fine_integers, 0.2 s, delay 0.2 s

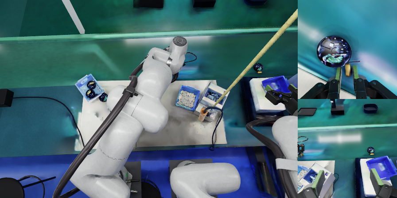R 351 -542 380, 83 1 -56, 1 -100 -1, 91. L 615 -162 8, -1 0 -100, 60 -80 0, 25. Camera 63 -5 1114, 33 0 -95, -3 -100 -2
35080,-54234,38025,-27583,24,-14731,9061,61483,-16217,799,-29823,-9855,88,2549

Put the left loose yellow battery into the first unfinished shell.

35080,-54234,38027,-27583,24,-14732,9068,61576,-16337,836,-29829,-9886,-10,2564
